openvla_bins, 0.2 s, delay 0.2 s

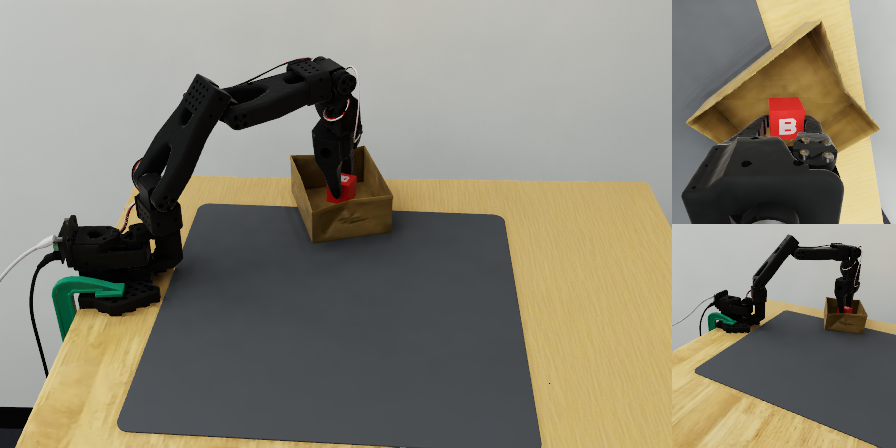R 6 -52 1077, 7 80 59, 37 -57 73, 29. Camera 602, 0 -83 -56

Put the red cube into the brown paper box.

128 131 130 128 128 128 0
